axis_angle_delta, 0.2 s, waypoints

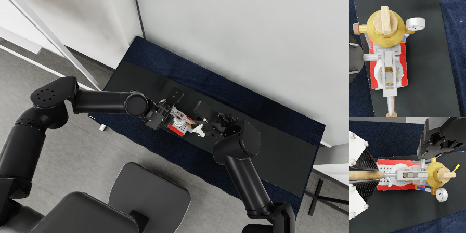R 500 -70 211, 6 41 -91, 99 -12 1, 18. L 468 55 212, 24 -3 -97, -17 -98 -1, 0. Camera 273 -83 1174, 22 12 -97, 45 -89 -1

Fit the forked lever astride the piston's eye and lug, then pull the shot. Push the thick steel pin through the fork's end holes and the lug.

right position: 0.0 0.0 0.0; rotation: 0.59 -0.19 0.79 0.1; gripper: 0.0
left position: 0.6 0.0 0.2; rotation: 0.31 -0.93 -0.19 0.4
